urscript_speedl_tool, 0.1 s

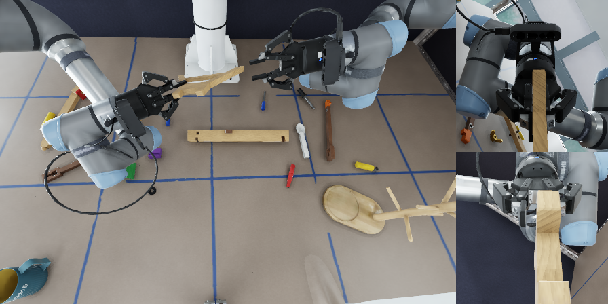R -101 400 374, 86 0 51, 27 85 -45, 15. L 88 351 391, -96 26 -8, -27 -85 45, 36. Camera 703, 4 91 41, 100 -5 0

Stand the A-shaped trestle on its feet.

speedl(in_tool([0.039, -0.061, -0.040, 0.00, 0.00, 0.00]), a=5) # right
rq_move(255) # right
speedl(in_tool([0.000, 0.000, 0.000, 0.00, 0.00, 0.00]), a=5) # left
rq_move(151) # left
